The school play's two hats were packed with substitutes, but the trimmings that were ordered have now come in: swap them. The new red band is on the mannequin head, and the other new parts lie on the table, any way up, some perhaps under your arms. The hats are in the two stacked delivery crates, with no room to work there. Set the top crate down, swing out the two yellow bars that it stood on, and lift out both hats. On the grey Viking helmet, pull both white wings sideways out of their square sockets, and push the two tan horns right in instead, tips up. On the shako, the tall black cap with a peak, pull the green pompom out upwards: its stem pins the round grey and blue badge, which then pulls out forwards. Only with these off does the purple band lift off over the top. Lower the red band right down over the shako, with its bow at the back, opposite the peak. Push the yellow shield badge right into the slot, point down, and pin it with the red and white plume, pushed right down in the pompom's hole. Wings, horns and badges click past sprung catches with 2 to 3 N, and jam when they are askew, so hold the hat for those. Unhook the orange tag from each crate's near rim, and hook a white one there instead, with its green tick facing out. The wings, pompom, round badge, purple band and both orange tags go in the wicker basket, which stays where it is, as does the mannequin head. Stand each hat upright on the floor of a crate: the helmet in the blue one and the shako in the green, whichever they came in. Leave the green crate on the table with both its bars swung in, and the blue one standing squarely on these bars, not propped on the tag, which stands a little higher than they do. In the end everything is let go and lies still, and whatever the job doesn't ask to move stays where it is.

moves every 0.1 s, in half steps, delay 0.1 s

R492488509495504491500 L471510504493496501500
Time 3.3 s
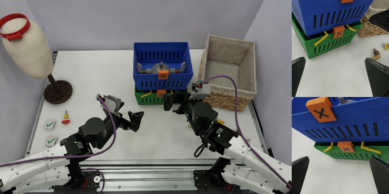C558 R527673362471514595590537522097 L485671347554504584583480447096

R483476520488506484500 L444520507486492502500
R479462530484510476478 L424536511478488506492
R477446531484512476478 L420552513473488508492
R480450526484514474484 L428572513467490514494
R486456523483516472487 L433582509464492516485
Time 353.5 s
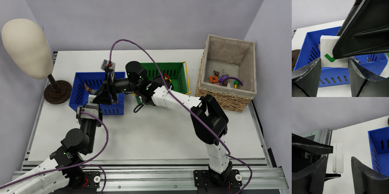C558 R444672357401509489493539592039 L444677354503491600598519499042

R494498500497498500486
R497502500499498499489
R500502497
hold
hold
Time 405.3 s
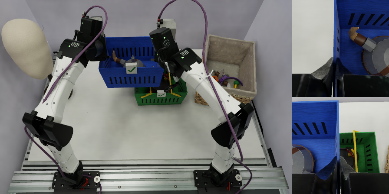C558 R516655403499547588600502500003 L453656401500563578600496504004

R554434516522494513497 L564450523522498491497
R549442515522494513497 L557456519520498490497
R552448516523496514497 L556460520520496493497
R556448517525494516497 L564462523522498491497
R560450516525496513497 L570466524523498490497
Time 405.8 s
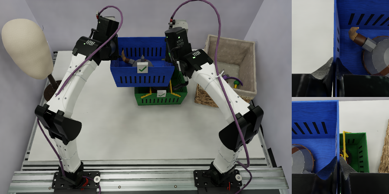C558 R526659406498549587600503501003 L464659404499563577600497504004

R559448517526496514497 L570466524523498490497
R559446517528496513497 L568464525526496490497
R557444519530496513497 L568464525525496489497
R546436515530498513497 L555458523525496489497
R537432515532498512497 L544456522523496490497
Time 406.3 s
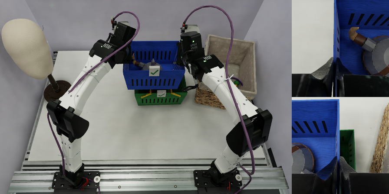C558 R538666407496551586600504502003 L475666405498564577600498504004

R526428514532498512497 L534450520525496489497
R523428514532498512497 L529450520525496491497
R520426514532498512497 L530452519525496489497
R518424511531498510497 L526452520523496487497
R515430511529498509497 L523458520521498487497
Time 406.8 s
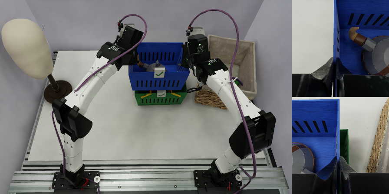C558 R542668408495550586600505503003 L480668405498562578600499504004

R511436509528500510497 L519464518519498488497
R512440511528500510497 L519468518519498488497
R511440509528500510497 L519470518519498488497
R509440508526500509497 L516470512518498487497
R507440505524500508497 L512468508516498488497
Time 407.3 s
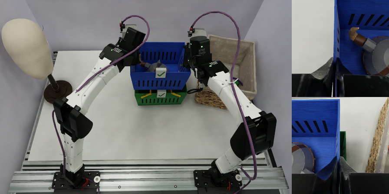C558 R544669409495548588600506502003 L481669407498560580600498504004

R505440503521500508497 L512468505513498488497
R506442500519500510497 L513468502512498489497
R506442500519500510497 L513468502511498488497
R506442500519500510497 L513468502511498488497
R506444500519500510497 L511468503509498489497
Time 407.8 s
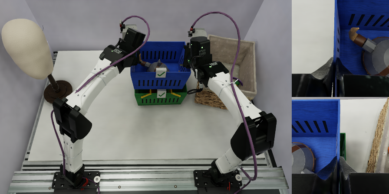C558 R544669409495546588600505503003 L482669407498559581600498504004

R500444503518498508497 L507468502509498489497
R494448505516498509497 L501470504509496492497
R488454508516498509497 L497472505507496493497
R488460511514498509497 L494476503506498495497
R487468509512498508497 L493478501504498496497
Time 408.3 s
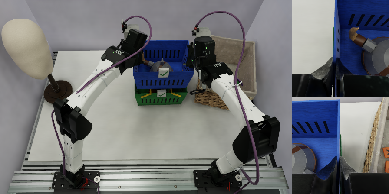C558 R547666408496543590600505501004 L485668407500557582600495503004

R488476508509498508497 L494484503
R490482507505498506497 L497490503
R493488504 L500494503
R494490503
R494492503
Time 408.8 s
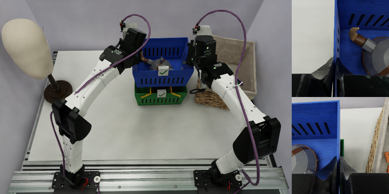C558 R546663409495540592600507503004 L484665407500555584600494505004

R496494501
R496500501
R497506500 L503506497
R497510500 L503508497
R497510500 L501508499
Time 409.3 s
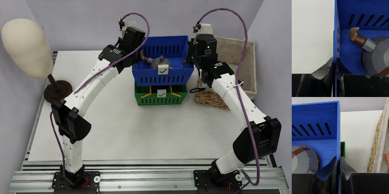C558 R546661409494538592600509503005 L483664408500554584600493505004

R497510500 L501508499
R497510500 L501508499
R499508499 L501506499
R499508499 L501506499
R499512499 L502510496
R499516496 L502512493
R500522494 L503518492497500503497
R500530492496500501496 L502524490
R500532492 L502528490
R500534492 L503528492
R503526495 L504522496
R504522496 L503516497
R503520497 L501516499
